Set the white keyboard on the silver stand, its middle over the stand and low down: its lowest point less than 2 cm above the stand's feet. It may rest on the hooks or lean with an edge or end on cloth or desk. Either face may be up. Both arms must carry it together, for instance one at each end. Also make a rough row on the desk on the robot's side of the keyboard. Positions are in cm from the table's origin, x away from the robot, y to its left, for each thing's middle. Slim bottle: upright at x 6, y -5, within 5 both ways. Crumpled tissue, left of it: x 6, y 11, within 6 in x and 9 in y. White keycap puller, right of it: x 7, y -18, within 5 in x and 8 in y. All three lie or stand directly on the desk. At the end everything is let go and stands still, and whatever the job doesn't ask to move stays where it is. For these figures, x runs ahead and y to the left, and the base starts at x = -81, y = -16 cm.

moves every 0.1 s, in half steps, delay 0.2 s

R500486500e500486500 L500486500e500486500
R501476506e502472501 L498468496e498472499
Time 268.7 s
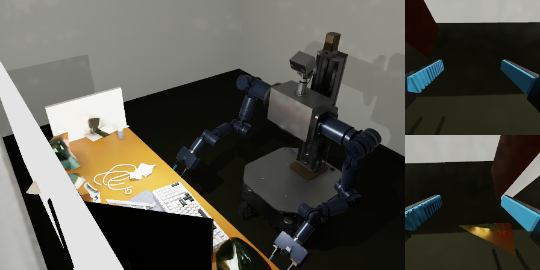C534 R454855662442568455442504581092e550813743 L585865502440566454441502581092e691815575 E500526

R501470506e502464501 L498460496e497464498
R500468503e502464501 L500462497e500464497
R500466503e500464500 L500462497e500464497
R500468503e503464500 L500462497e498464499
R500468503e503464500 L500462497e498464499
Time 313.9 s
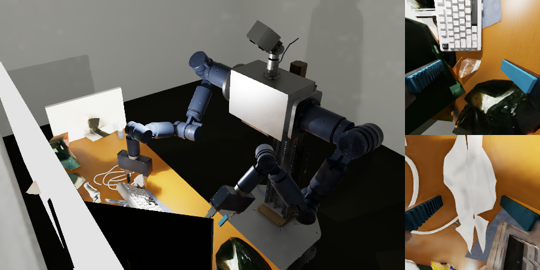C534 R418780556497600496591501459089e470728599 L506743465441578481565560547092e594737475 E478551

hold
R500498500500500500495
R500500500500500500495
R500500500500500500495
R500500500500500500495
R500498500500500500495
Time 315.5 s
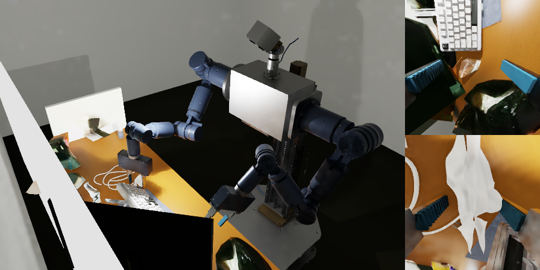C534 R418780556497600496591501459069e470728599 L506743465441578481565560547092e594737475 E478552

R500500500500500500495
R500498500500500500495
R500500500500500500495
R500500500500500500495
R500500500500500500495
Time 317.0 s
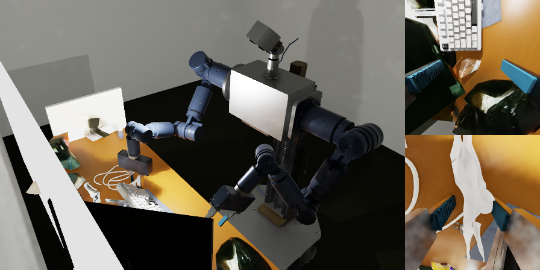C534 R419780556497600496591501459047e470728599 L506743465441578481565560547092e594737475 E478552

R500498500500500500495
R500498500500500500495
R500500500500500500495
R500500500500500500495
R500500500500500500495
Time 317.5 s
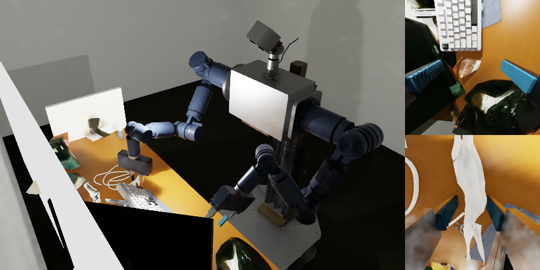C534 R419780556497600496591501459040e470728599 L506743465441578481565560547092e594737475 E478552

R500500500500500500495
R500500500500500500495
R500500500500500500495
R500500500500500500495
R500500500500500500495
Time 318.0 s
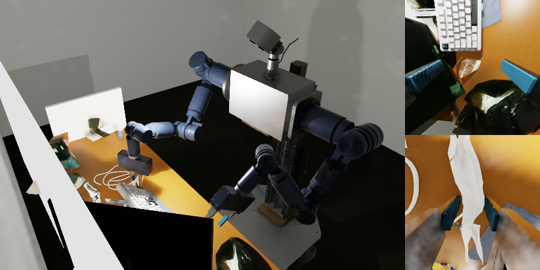C534 R419780556497600496591501459033e470728599 L506743465441578481565560547092e594737475 E478552

R500500500500500500495
R500500500500500500495
R500498500500500500495
R500498500500500500509
R500500500500500500495
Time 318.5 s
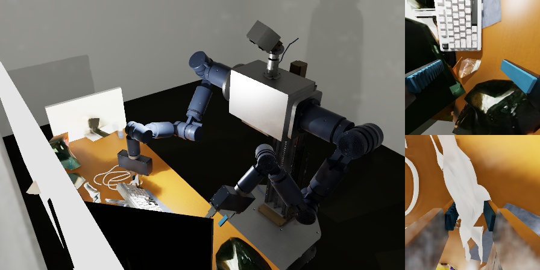C534 R419780556497600496591501459028e470728599 L506743465441578481565560547092e594737475 E478552

R500500500500500500495
R500500500500500500495
R500500500500500500509
hold
R505490510
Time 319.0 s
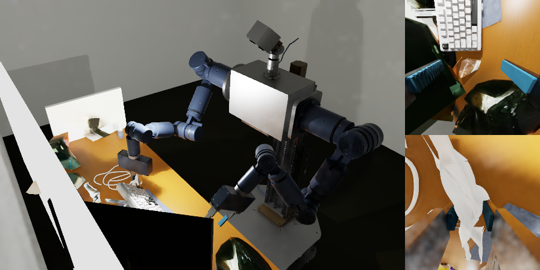C534 R419780556497600496591501459027e470728599 L506743465441578481565560547092e594737475 E478552

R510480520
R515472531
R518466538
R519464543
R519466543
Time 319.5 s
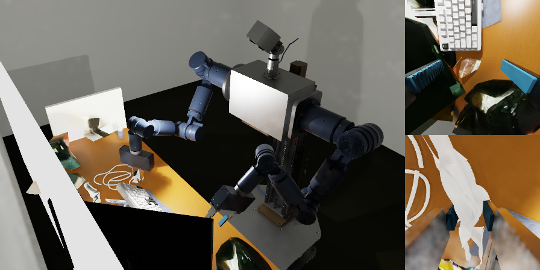C534 R421774562497600495591500459027e471729601 L506743465441578481565560547092e594737475 E478552

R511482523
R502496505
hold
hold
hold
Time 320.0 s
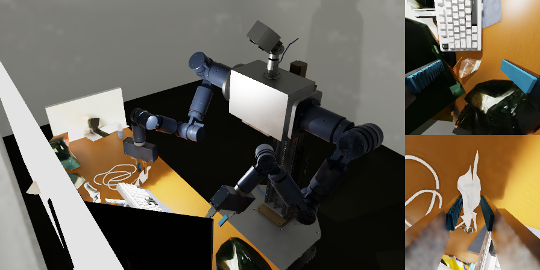C534 R424770567498600496591500459027e473731602 L506743465441578481565560547092e594737475 E478552

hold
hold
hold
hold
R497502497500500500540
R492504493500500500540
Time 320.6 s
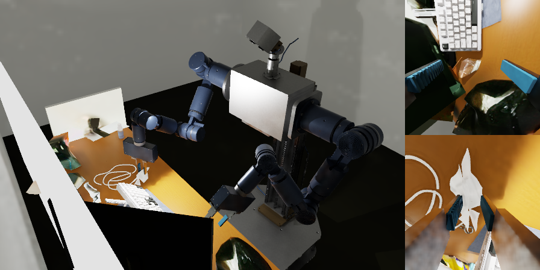C534 R424770567498600496591500459027e472731602 L506743465441578481565560547092e594737475 E478552

R491502490500498500536
R491502490500498500515
R491508490
R492512493
R497524497
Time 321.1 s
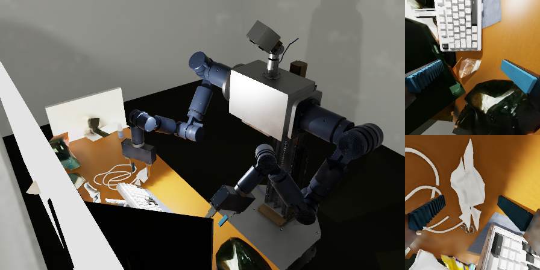C534 R422771566498600496592501460080e472730602 L506743465441578481565560547092e594737475 E478552

R501534498
R500530500
R500524500
R500512500500500500464
R502504501501500498464
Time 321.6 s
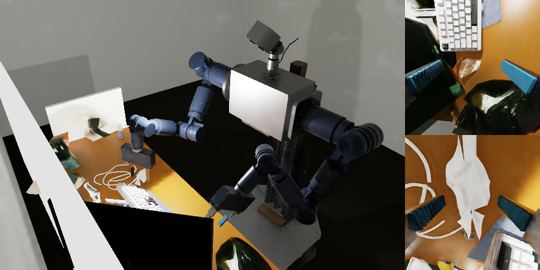C534 R421778565497600496592501460080e472731603 L506743465441578481565560547092e594737475 E478552

R500500500500500500480
R500500500500500500495
hold
hold
hold
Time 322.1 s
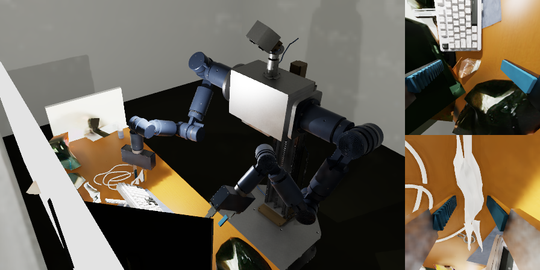C534 R421778565498600496592501460046e473732604 L506743465441578481565560547092e594737475 E478552

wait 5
R512498519500496500500
R525496536498492499500
R535500546498492499500
R538502547499490502500
R541502546499490502500
R542500542498488499500
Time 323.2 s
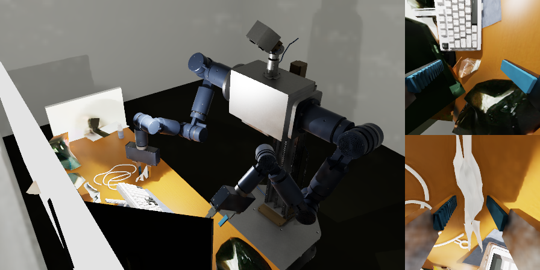C534 R428778573498600494594500466046e478736609 L506743465441578481564560547092e594737475 E478552

R551500531498486499500
R557500518498484499500
R557500495498482499500
R553500476497482501500
R547500463497482501500
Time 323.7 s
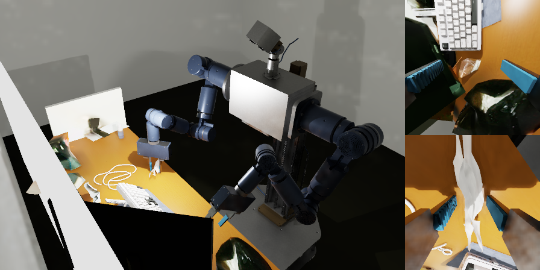C534 R441778579498600493598500479046e487740615 L506743465441578481564560547092e594737475 E478552

R542500458498484499500
R537500456498486499500
R534500459498488499500
R519500475498492499500
R505498493
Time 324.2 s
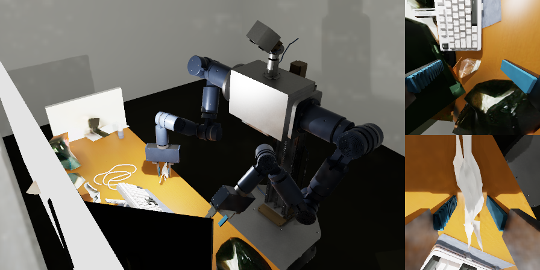C534 R451778569499600491600500493046e494740613 L506743465441578481565560547092e594737475 E478552

hold
hold
R512500483500498500500
R525500466497494501500
R536498451496490501500
R543498443496490499500
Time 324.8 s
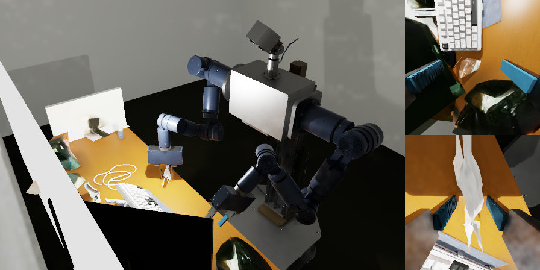C534 R454778564499599489600500497046e496739611 L506743465441578481565560547092e594737475 E478552

R545498437496488499500
R545498437496488499500e500492487
R545498437494488498500e495494490
R545498439494488500500
R546498436496488501500
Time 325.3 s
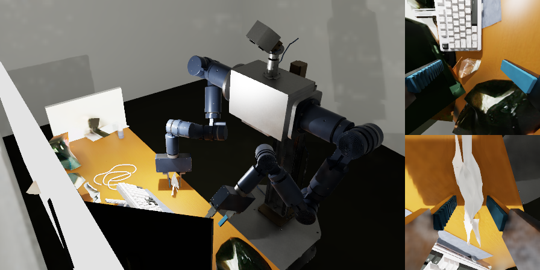C534 R466778549502599486600499507045e499737606 L506743465441578481565560547092e594737475 E478552

R546498436496488499500
R546496436496488499500e488488481
R546496436496488499500e480490485
R543498439496488501500
R545498437494488500500
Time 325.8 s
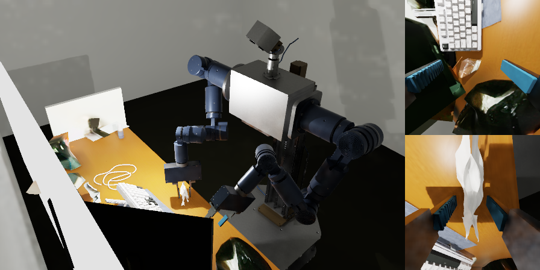C534 R479778532505598483598499518045e500734600 L506743465441578481565560547092e594737475 E478552

R548498436494488498500
R546496436496488499500e478480473
R546496436496488501500e471478473
R541498438496488501500
R545496437494488498500
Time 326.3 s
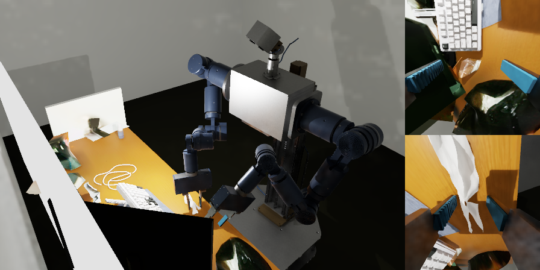C534 R491778515507597479596499529045e498728593 L506743465441578481565560547092e594737475 E478552

R546496436494488498500
R545496437496488501500e483464462
R545496439496488501500e479462463
R534498451496490501500
R530498457496492499500
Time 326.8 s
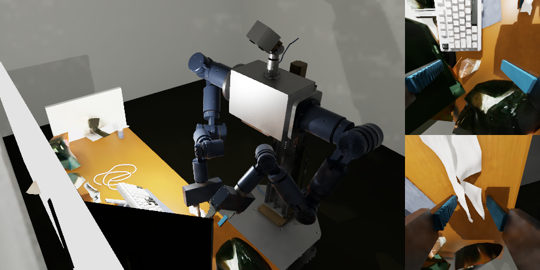C534 R503777498510596476592500539045e496721585 L506743465441578481565560547092e594737475 E478552

R517498476498496499540
R505496493500498500540e489492494
R500498500500500500526e486496497
R498500499500500500505
hold
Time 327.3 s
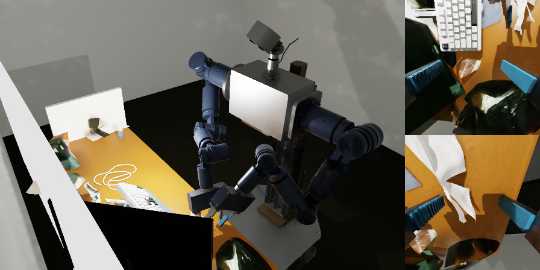C534 R507777493512596475590500543087e495716580 L506743465441578481565560547092e594737475 E478552

hold
hold
hold
hold
hold
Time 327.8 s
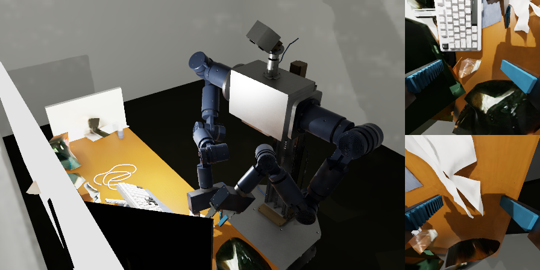C534 R507777493512596475590500543088e494716580 L506743465441578481565560547092e594737475 E478552

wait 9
R496472505
R492444510
R479436522
R467438533502500501500e447496505
R439464559505498504500e428510524
R414490582505496504500
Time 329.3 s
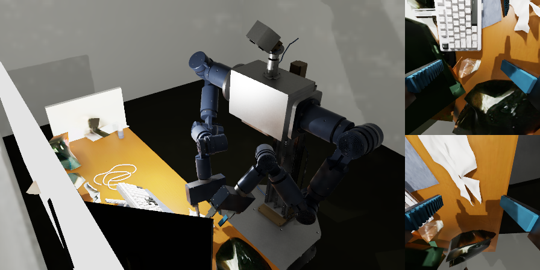C534 R503764497512596475590500543088e489717582 L506743465441578481565560547092e594737475 E478552

R406502592508496503500
R406502592507496505500
R404500591507498505500
R407500590508498503500
R406500592508498503500
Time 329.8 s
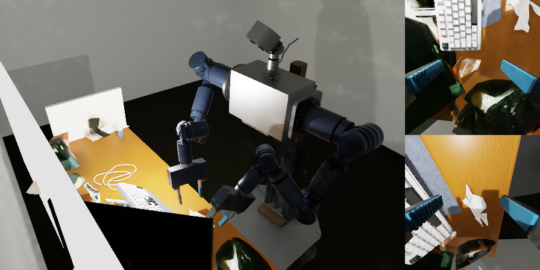C534 R480763520509598481588501547088e473722593 L506743465441578481564560547092e594737475 E478552

R403502593507498505500
R404500591507496505500
R406500592508496503500
R404500591508498503500
R404500591507498505500
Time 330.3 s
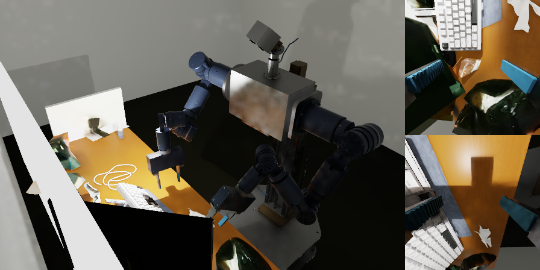C534 R455763544506599488586501550088e459725608 L506743465441578481564560547092e594737475 E478552

R393504564505498504460
R380508538506498502460
R383514489504500501475
R390518445501502503494
R409524432
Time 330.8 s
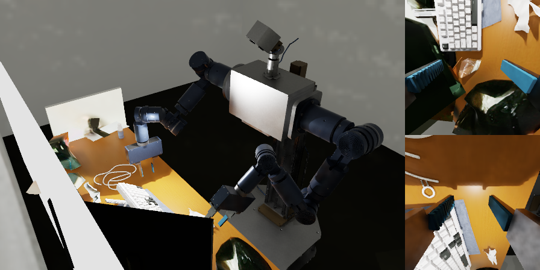C534 R426765557505600493586500552051e447720617 L506743465441578481565560547092e594737475 E478552

R427528436
R461538459
R488552479
R500534494
R501508498
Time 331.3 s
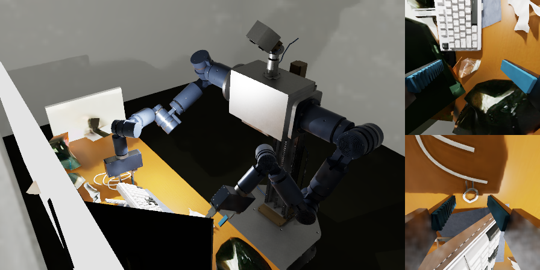C534 R410775543504600493586501552048e443710607 L506743465441578481564560547092e594737475 E478552

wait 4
R499500502
R499502502
R497504501
R497504503501498498500
R497502503
hold
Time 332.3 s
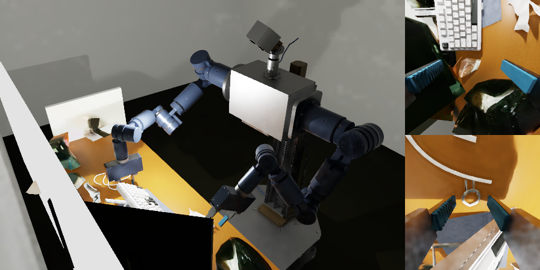C534 R410777544504600493585500552048e443711606 L506743465441578481564560547092e594737475 E478552

R500502500
R500504500
R499504502
R499504502
R500506500
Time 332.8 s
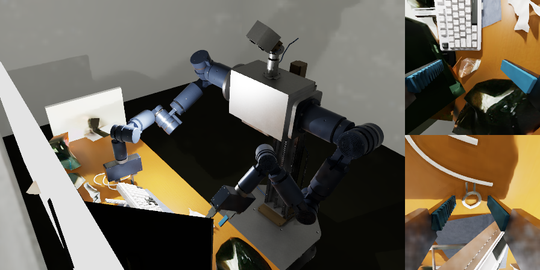C534 R410777544504600493585500552048e443710606 L506743465441578481564560547092e594737475 E478552

R500504500
R500504500
R500504500
R500504500
R500504500
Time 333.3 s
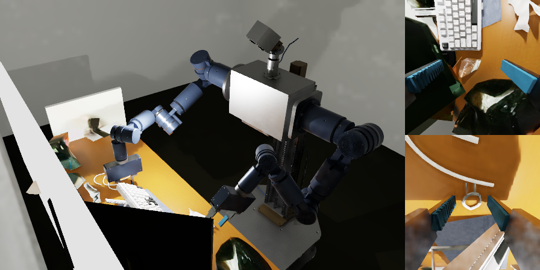C534 R410778544505600493585500552048e443711606 L506743465441578481564560547092e594737475 E478552

R500504500
R500504500
R500504500e508508496
R500506500e510508497
R500504500
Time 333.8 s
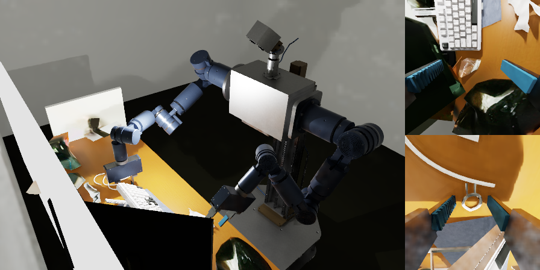C534 R410779544504600493585500553048e444711606 L506743465441578481564560547092e594737475 E478552

R500504500
R500500500
R500500500
R502500501
R500496500
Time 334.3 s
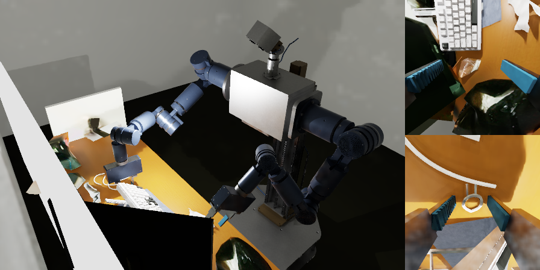C534 R410780544504600493585500553048e445712606 L506743465441578481564560547092e594737475 E478552

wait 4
R500500500500500500468
R500500500500500500468
R500500500500500500485
R500500500500500500494
R500500500500500500494
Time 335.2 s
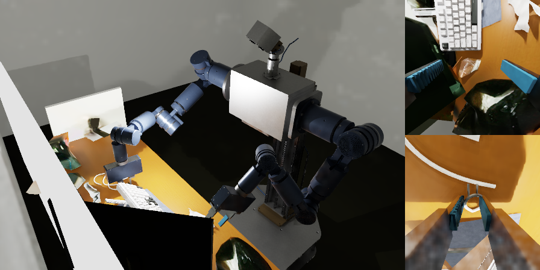C534 R410780544504600493585500553023e445712606 L506743465441578481564560547092e594737475 E478552

R500500500500500500494
R500500500500500500504
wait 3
R499486502
R501472503
R502464507
R502462511
R502478507
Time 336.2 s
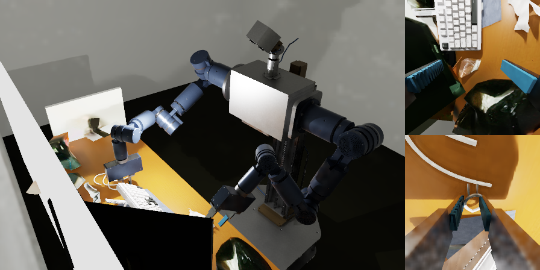C534 R410775545504600494585500553023e444711606 L506743465441578481564560547092e594737475 E478552

R499494502
hold
hold
R522496516
R541494534
R565494555
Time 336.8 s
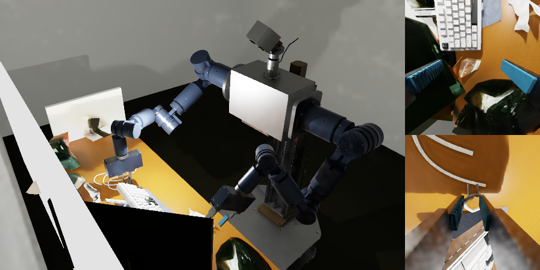C534 R412772546504600493585500553023e445713609 L506743465441578481564560547092e594737475 E478552

R585488566
R601492551
R613496529
R616502496
R616506471
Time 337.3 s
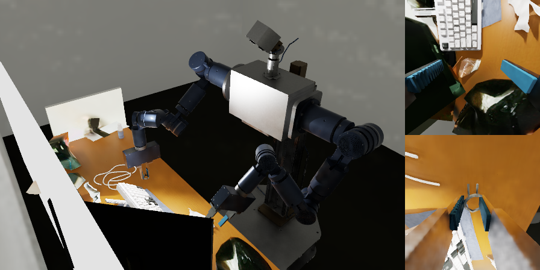C534 R435769559504600493585500552023e453725618 L506743465441578481564560547092e594737475 E478552

R608506464
R599508465
R559530478
R522548493
R504540499
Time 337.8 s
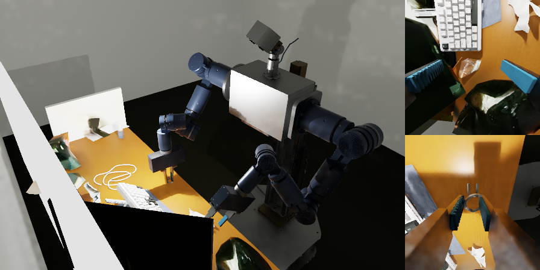C534 R461773551504600493585500553023e465732614 L506743465441578481565560547092e594737475 E478552

R502526501
R500512500500500500522
R500504500500500500522
R500500500500500500509
hold
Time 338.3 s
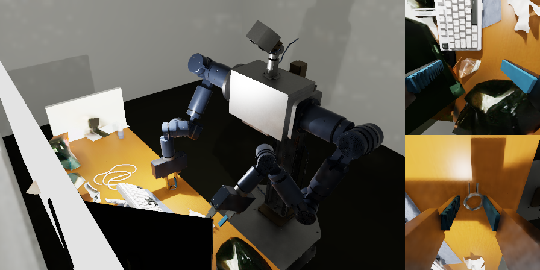C534 R461779551505600493585500552045e467733616 L506743465441578481565560547092e594737475 E478552

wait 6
R499474504
R496448505
R476440527497514501526
R455444554496526501526
R439458578496534501510
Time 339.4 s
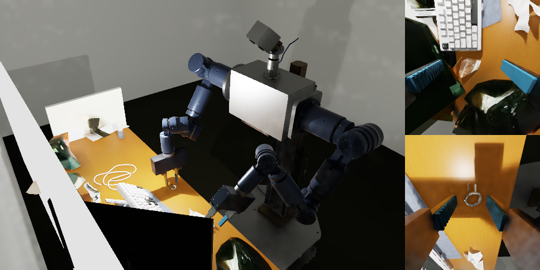C534 R459771554504600492587500549061e465733617 L506743465441578481564560547092e594737475 E478552

R428468589493540502500
R427472593493540502500e467502580
R427472593493540502500e465494581
R424474594495540502500
R424476594495540502500
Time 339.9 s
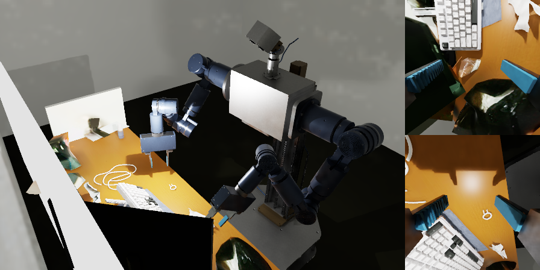C534 R441761576499599485599504516071e460733631 L506743465441578481564560547092e594737475 E478552

R424478594493538502500
R424480596494538500500e475478593
R424482594494540500500e476472598
R424484596495538502500
R425488597495536502500
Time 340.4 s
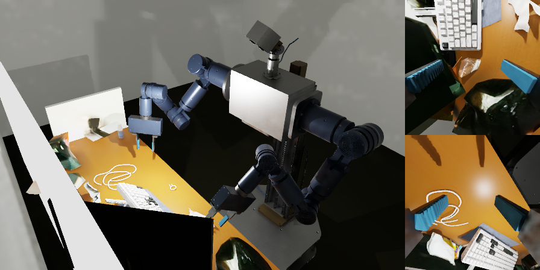C534 R420756601492598481598504479071e455730651 L506743465441578481564560547092e594737475 E478552

R425490597496536501500
R427494593496536501500e501474570
R424496596493536502500e503472569
R423498598493534502500
R424500596496534501500
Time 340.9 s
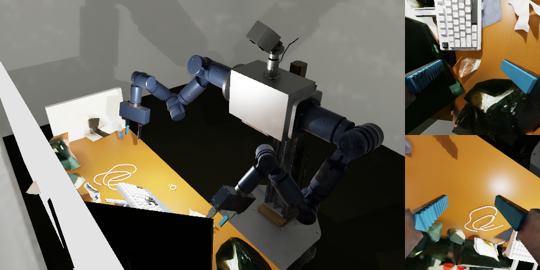C534 R400753626484597480585503447071e454725668 L506743465441578481564560547092e594737475 E478552

R427498593496534501500
R428498589495534502500
R442498573495526502500
R457498557497520501500
R477498528498510499500
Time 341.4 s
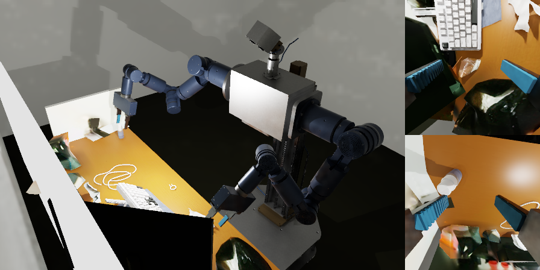C534 R382754650478596481566501425071e453720677 L506743465441578481564560547092e594737475 E478552

R494498506
hold
hold
hold
R497518508
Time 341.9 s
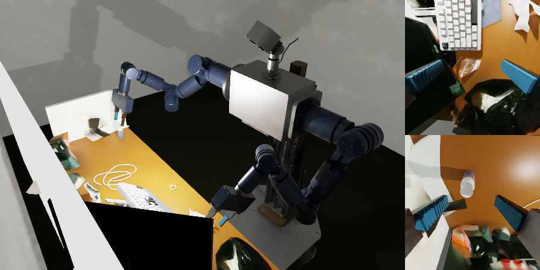C534 R379754653477596482562500422071e453719678 L506743465441578481564560547092e594737475 E478552

R495536513
R497544509
R499544504
R499546502
R500546500
R502544501
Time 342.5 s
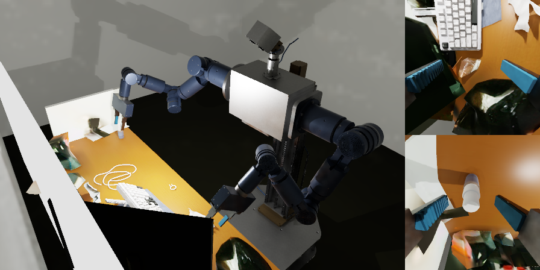C534 R378764655477595481562500422071e456721678 L506743465441578481564560547092e594737475 E478552

R502542501
R500524500502500501460
R501508498502500501460
R501500498500500500466
R500498500500500500485
